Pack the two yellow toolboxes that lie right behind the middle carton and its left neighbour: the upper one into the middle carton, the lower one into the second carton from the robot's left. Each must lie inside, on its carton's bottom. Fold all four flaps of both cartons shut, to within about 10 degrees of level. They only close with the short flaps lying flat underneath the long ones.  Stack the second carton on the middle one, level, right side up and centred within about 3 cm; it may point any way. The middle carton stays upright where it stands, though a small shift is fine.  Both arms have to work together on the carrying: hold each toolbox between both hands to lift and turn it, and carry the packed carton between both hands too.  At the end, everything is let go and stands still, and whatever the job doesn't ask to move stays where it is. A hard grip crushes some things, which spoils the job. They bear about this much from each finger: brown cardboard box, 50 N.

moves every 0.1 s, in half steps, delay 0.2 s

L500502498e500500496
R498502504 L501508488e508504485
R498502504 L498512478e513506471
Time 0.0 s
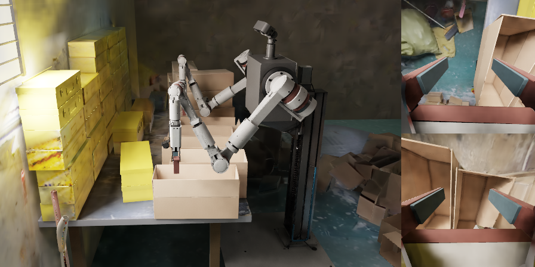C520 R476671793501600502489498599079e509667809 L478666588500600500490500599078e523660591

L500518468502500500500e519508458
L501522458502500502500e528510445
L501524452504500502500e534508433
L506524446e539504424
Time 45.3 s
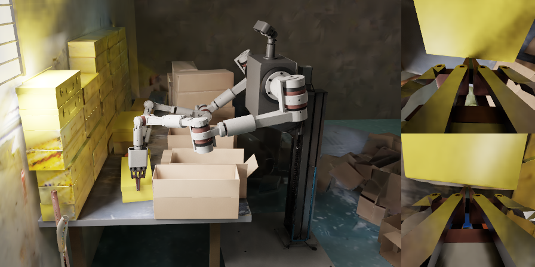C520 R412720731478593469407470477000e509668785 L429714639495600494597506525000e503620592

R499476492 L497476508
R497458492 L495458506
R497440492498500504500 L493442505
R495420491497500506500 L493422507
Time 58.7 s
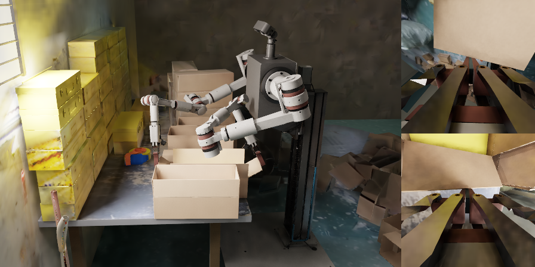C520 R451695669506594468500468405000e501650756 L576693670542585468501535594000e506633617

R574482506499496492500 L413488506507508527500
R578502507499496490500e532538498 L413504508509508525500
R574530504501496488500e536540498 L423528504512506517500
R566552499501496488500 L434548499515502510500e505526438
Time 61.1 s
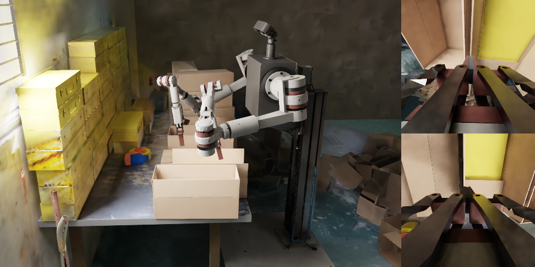C520 R479679691513599489500489401000e502652760 L526678648525596484500517599000e507618576

R502514502 L496516500504500500500
R500524504 L496526498
R500532504 L494534497504500498500
R502526502 L498526500
R502516500 L500516500e510528499
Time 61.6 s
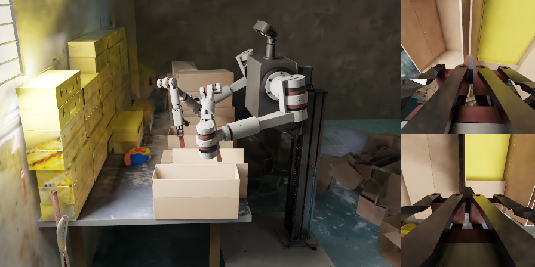C520 R479683692514598489500489401000e502654761 L524683648524596487500514599000e508620575

R501508494 L501508508500500502500e503524510
R499504488 L502504518502500504500
R501502474 L500504534503502506500
R502504464 L501506544503502508500
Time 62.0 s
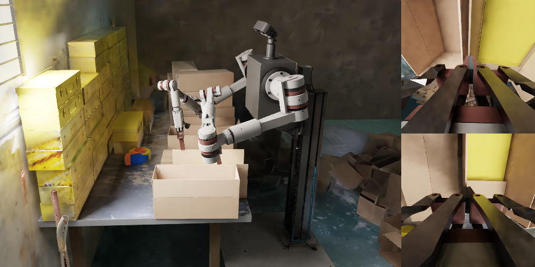C520 R479684690513598488501488401000e503655760 L524684649523596487499514599000e508624576

R501510456 L500512550503502508500
R501514452 L500516550503502508500
R502502464 L502502538501500508500
R503486472 L503488525e495508532
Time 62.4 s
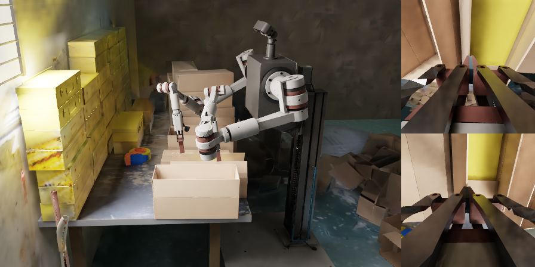C520 R479686681513598488501488401000e504653756 L524686662516598491500509600000e506624583

R502482498 L500482498500500500500e501508506
R500480522 L500482480498500496500
R498502534 L498502468497500494500
R498522538 L500520464499500494500
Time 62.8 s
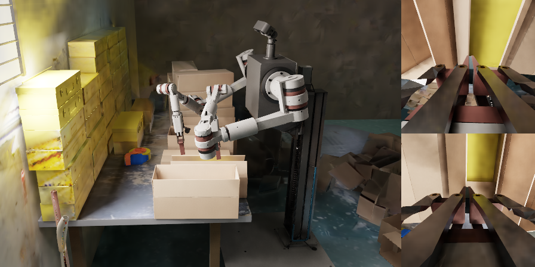C520 R480684681513599490501489401000e504652754 L525684661516598489499511599000e506626586

R499532512 L499532488498500500500
R500538486 L500538514499500508500
R501542470 L503540530501500510500
R502544462 L504542537503502508500e509542527
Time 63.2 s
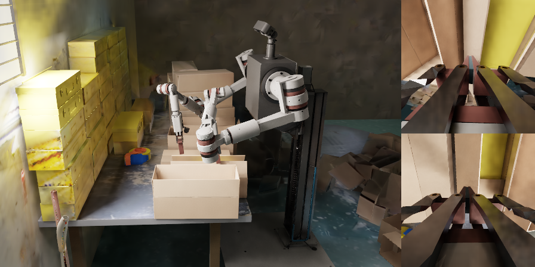C520 R479689684513599489500489401000e505654757 L524689658515598488499512599000e508629583

R503548470 L503548528507502507500e519550510
R504552480 L506554521510500503500
R503542490 L503542508508500501500
R502528496 L502530500
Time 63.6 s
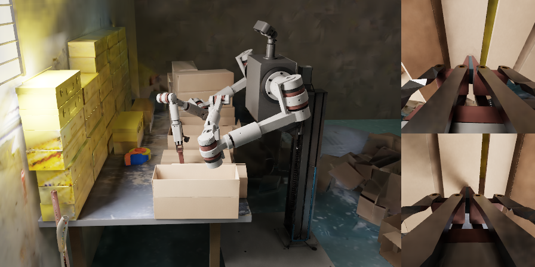C520 R479700677513599489500489401000e507656755 L524700665510599493499507600000e510636586

R500514500 L500516500
Le506512497
Le506510497
hold
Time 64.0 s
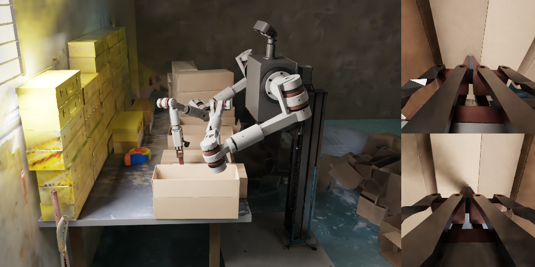C520 R479703677513599489500489401000e509657755 L524703665510599495499505600000e512639585

hold
hold
R500492498 L502492498
R500486498 L502484498
R492478497496498500500 L520476502498500498500
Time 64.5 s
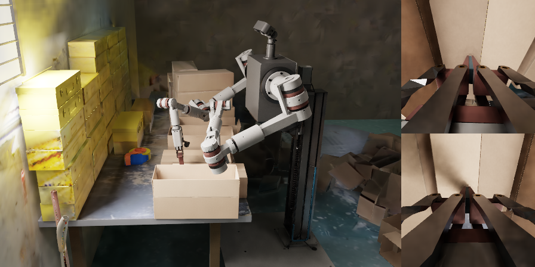C520 R479702677513598489501489401000e508657755 L524703665510599495499505600000e512640585

R485470494492498499500 L540470506494500495500
R471476491488498499500 L567476511487500491500e493514562
R461484488484496500500 L589484514483500488500e495522580
R457488489482496500500 L601488519481502488500
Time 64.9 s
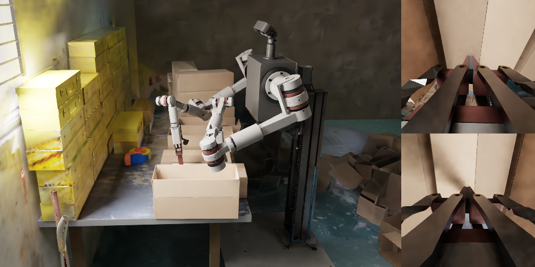C520 R477699675514598485502485401000e507656755 L531699666513599491499510600000e511640590

R455490489482496498500 L605490518481502488500
R459490489484496498500 L599492517483500488500
R463492490484496498500 L591492514483500488500
R475494493490496499500 L563494511489500493500
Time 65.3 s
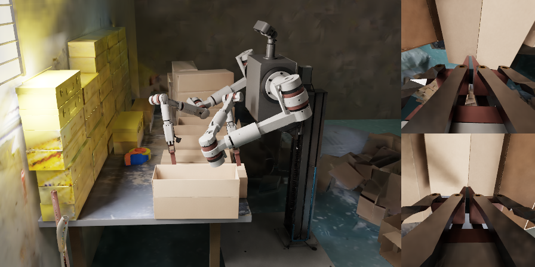C520 R467696672516595472506471405000e504654758 L554696669523594476499525597000e511643609

R484496496494498499500 L540496506492500495500
R492498497 L518498502
hold
hold
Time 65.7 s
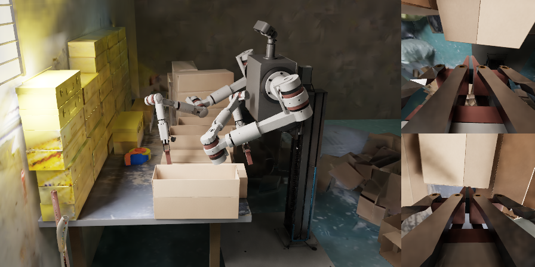C520 R463695671517593466508465407000e503653759 L564695671527591470501531595000e512645618

hold
R498510500 L498510500
R494518499 L496520500
R492534499 L496536498500502502500
R490550497 L494550495
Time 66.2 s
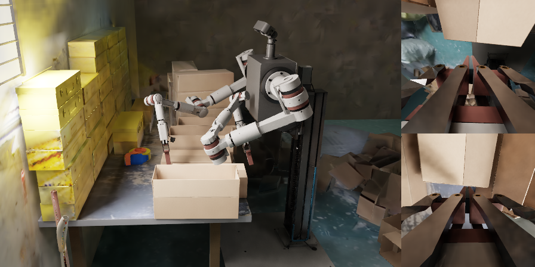C520 R462696671517592466508464407000e503653759 L564696670527591469501532595000e513646617

R496548500 L494548495
R502542500 L494542495500500502500
R506528501 L488528497500500504500
R510514501 L484514498499500506500
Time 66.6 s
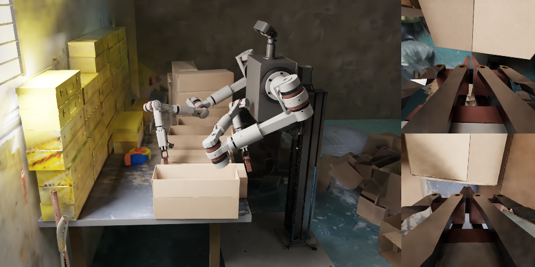C520 R461706670517592465508464407000e504655759 L563706670525592469501532595000e515649615

R510506501 L482506500499500506500e504506500
R510502501 L480502500499500506500e504506500
R510502501 L480500502499498506500
R510500499 L478500500499500508500
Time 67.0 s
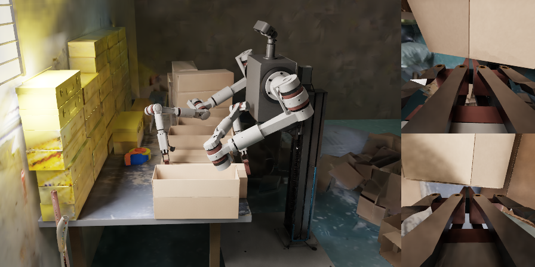C520 R462708670516592465507464407000e506657760 L561709670523592469501531595000e515651615

R508500501 L482500500499500506500
R508500501 L486500498
R506498501 L488498499
R504496500 L490496501500498504500e506510501
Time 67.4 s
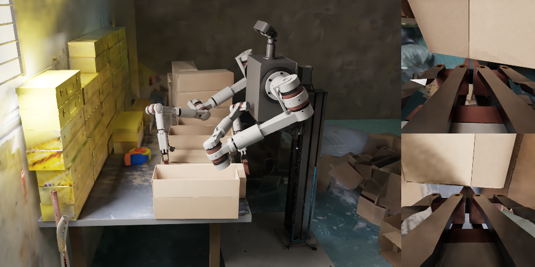C520 R461708671514593465506464407000e506658761 L560709670522593469502532595000e515650615

R504488502 L490490501e506508505
R504482502 L492482503
R502470500 L488468503500498504500
R502458502 L485458504
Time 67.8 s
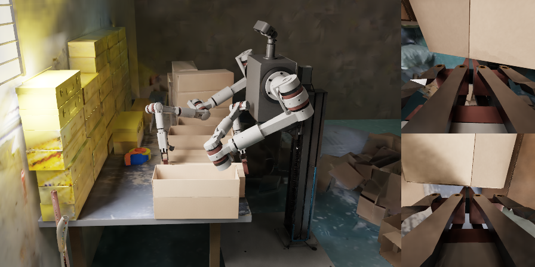C520 R460706672514593466506465407000e505657761 L559707670521593469501532595000e515650616

R498440502 L483444506504498504500
R496428502 L481430506505498507500
R492420501 L479422506503498506500
R492416501 L477416506503498506500
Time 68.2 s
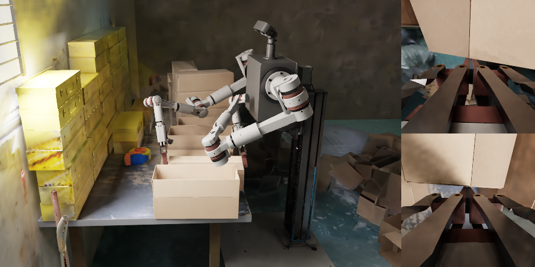C520 R458695673514593466505465407000e501652760 L557695671519594470500530595000e512646619

R494422499 L479424506505498507500
R496432500 L481434506504498504500
R500452500 L484456502
R502470498 L488472503502498504500e484466498
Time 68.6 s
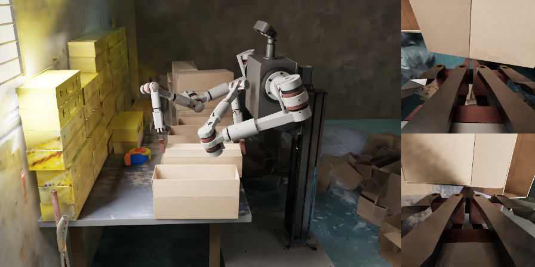C520 R456678673514593466505465407000e497644758 L554679672517595472500528596000e509638622

R506486499 L492486501e489476495
R508496499 L490496499
R508500499 L494500499
R508500499 L494500499
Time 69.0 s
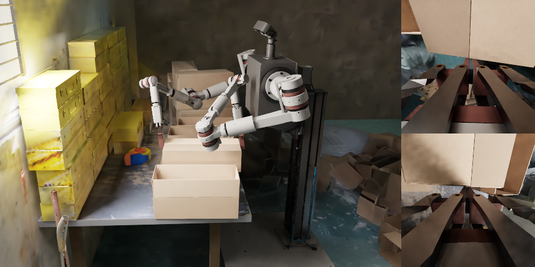C520 R455674673513593465505465407000e495641758 L553675672516595473499527596000e507633623

R508500499 L494500499
R508498499 L492500499
R508498499 L492498497
R508500499e507504491 L494498497
R508500499e507504491 L494500499
R510498497 L494500499
R510498499 L494500499
R510500497 L494500499
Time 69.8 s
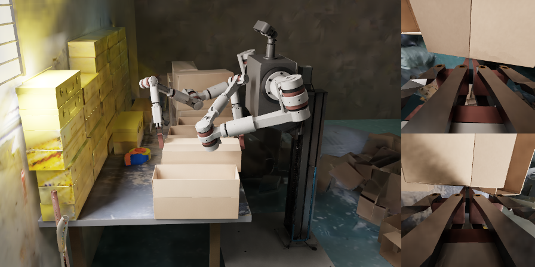C520 R455675673513593466505465406000e496642757 L553675672516595473499527596000e507633623

R508500497 L494498499
R508498499 L494498499
R508498499 L494500499
R508500499 L492500499
R507500511 L491500511504496502500
R506498521 L489500523506496503500
R499500544 L485500545512496503500
R495500564498498500500 L481500564520496504500
R494500572496498500500 L480498572522496502500e491478505
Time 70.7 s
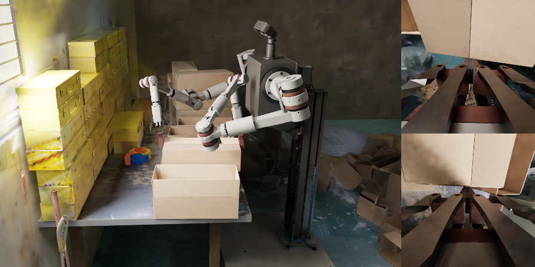C520 R454674678513593465505464407000e495644761 L553676678516596479498522598000e506633624

R494500574 L480498574520496502500e489472505
R492502574498500498500 L476500572519496506500
R492502574496498498500e506524535 L478500572520494504500
R492502572e509522531 L480500570520494502500
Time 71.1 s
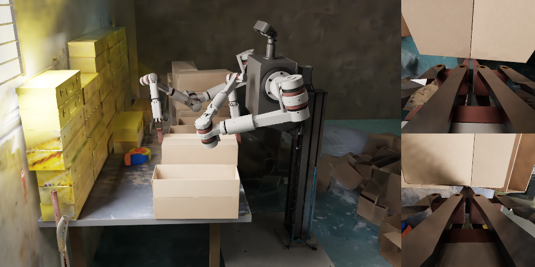C520 R452674694513592463504462408000e495648771 L550676695515599496496505600000e506631626

R495500566 L480500568520496502500e494484501
R495502562498498500500 L481502562518496504500e492480499
R494506558 L478504554516496504500
R500514540 L486512535510496503500
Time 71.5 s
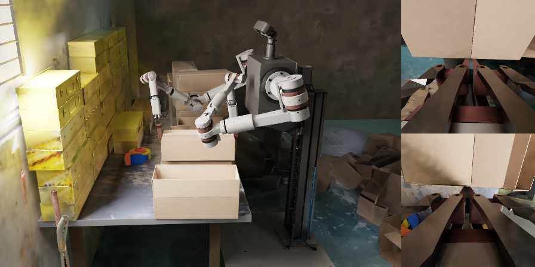C520 R449674708513591461505460408000e496652778 L547676710514598511494490599000e506631627

R504520521498498498500 L490520517
R505520509 L491520507e495492491
R506518503 L492516501e494488485
R506514499 L490512497
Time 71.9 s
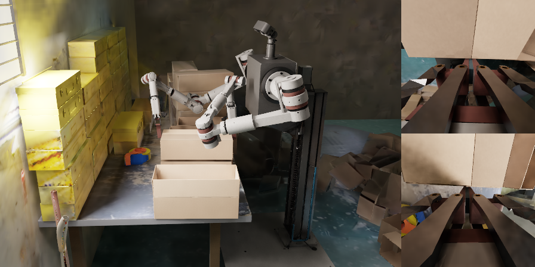C520 R448678714514591460505459409000e497655783 L546679716513598516493485599000e506631627

R506510501 L494510499
R500506500 L498506500
R496504500 L502502498
R490502501 L508502499e494488495
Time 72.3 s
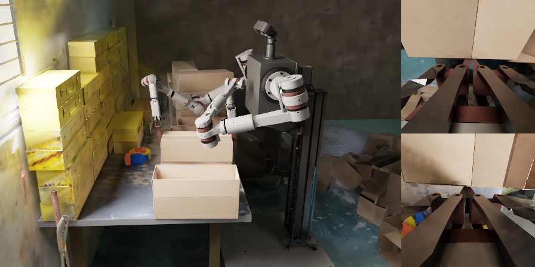C520 R448680714514591460505459409000e497656784 L546682715513598516493485599000e506630626

R486500498 L514500500e494486499
R488498499 L512500499
R490500499 L510500501
R494500499 L504500500
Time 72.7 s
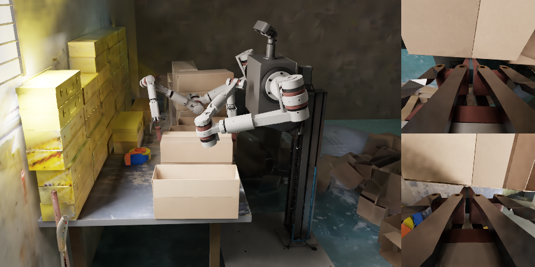C520 R448681714517590461507459409000e496655784 L546682715511598516490485598000e505629626

hold
hold
hold
R496490500 L504490500502500498500
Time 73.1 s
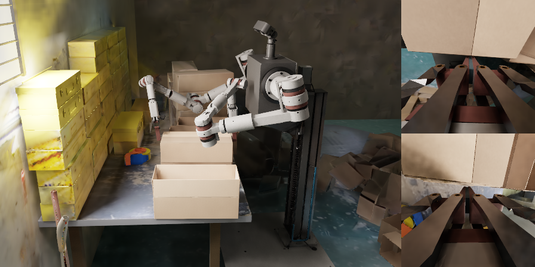C520 R447681714517590461507459409000e495653783 L547681715511598516490485598000e505628627

R494482499 L508482501502500496500
R488462499500502502540 L512462499501500492540
R484444500500502504540 L516442500501500490540
R486432500499502506540 L514432504501500490540e485450506
R488426499499504508540 L512426503501500490540e481438504
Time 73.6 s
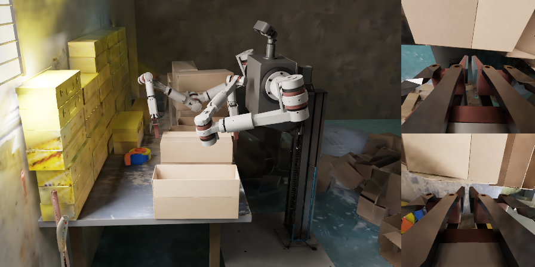C520 R444673714515591461507460409027e493649783 L550674715515597517490485598026e504625627

R492444499499504508537 L504444500500500496538
R494464499499502506524 L504466500500500498526
R496482500500500502509 L500482502500500498511
R500496500 L500494502e495482493
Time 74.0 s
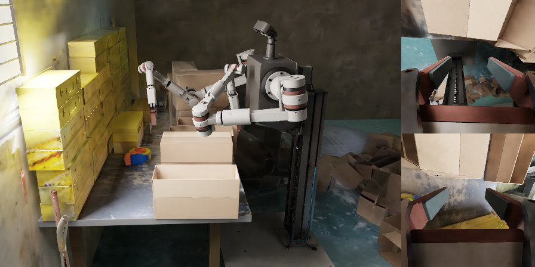C520 R442661714510591460507460409077e490644782 L552662715520596517489485598076e502617628

Le495484493
hold
hold
hold
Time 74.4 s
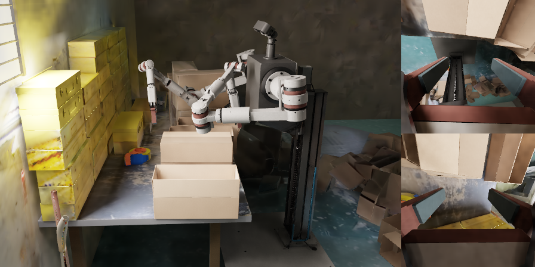C520 R442661714510591460507460409077e490644782 L552661716521596517489485598077e502615629

hold
hold
hold
hold
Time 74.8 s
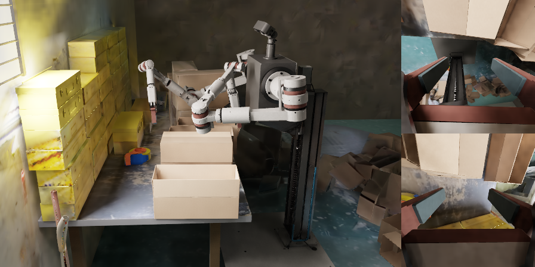C520 R442661714510591460507460409077e490644782 L552661716520596517489485598077e502615629

hold
hold
hold
hold
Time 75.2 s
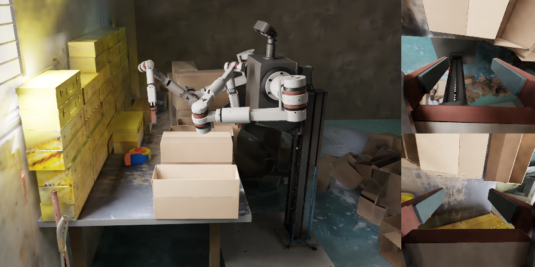C520 R442661714510591460507460409077e490644782 L552661716520596517489485598077e502615628

hold
hold
hold
hold
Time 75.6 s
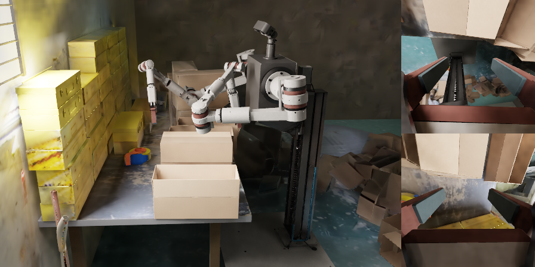C520 R442661714510591460507460409077e490644782 L552661716520596517489485598077e502615628

done
